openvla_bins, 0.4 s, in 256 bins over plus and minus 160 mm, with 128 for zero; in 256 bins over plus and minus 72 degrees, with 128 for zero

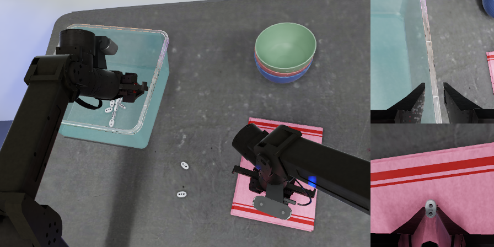R 195 155 827, 15 47 87, -91 -28 31, 11. L -109 -73 814, 53 3 85, 84 11 -53, 19. Camera 844, -15 -47 -87

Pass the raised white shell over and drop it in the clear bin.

122 109 111 133 122 157 0 201 174 103 125 148 131 55
